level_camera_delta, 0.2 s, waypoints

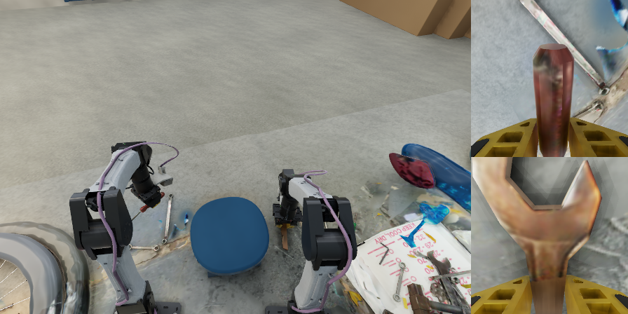R 192 814 379, 0 99 -10, 100 -1 -8, 23. L -301 723 419, 1 99 -13, 80 -9 -59, 21. Camera 837, 1 75 67, 100 -1 0

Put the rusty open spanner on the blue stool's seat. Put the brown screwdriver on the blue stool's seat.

R500463520511499500477 L533445497513484502479
